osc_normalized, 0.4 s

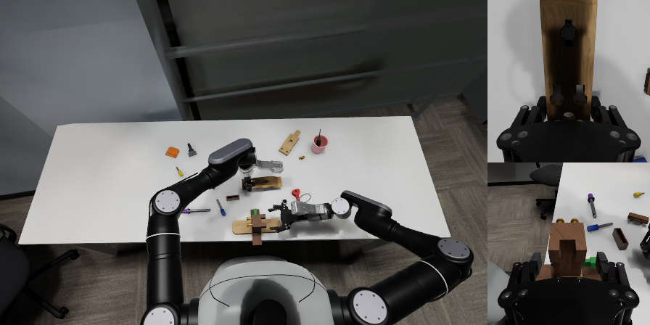R 305 -69 127, 0 92 -39, 100 0 0, 62. L 486 12 51, -1 -6 -100, -100 -3 1, 48. Camera 59 29 1159, 43 0 -90, -5 -100 -2

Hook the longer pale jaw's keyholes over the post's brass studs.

[0.005, 0.099, -0.095, 0.219, -0.001, -0.002, -0.91, -0.138, 0.039, 0.221, -0.403, -0.006, -0.002, 0.85]
